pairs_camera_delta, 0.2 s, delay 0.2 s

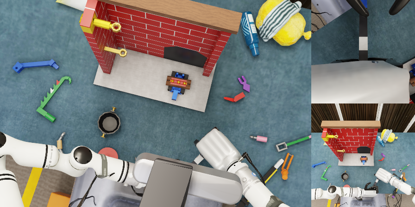R 151 141 1223, -10 20 97, -70 -71 7, 16, tips -13 81 127, -11 121 133, -17 90 80, -35 89 75, -54 94 72. L 79 178 1189, 39 -43 82, 74 67 0, 28, tips 21 70 129, 23 121 135, 24 86 78, 40 87 71, 58 93 65. Camera 1360, 0 -18 -98

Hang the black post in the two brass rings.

R: position x=+0 y=+0 z=+0 rotation rx=+0.0 ry=-0.1 rz=+0.0 grip=-16 thumb thumb_x=+0 thumb_y=+0 thumb_z=+0 index index_x=+0 index_y=+1 index_z=+0 middle middle_x=+0 middle_y=+0 middle_z=+0 | L: position x=+18 y=+14 z=+20 rotation rx=-5.9 ry=+1.2 rz=+2.8 grip=+6 thumb thumb_x=+0 thumb_y=+0 thumb_z=+0 index index_x=+0 index_y=+0 index_z=+0 ring ring_x=+0 ring_y=+0 ring_z=+0
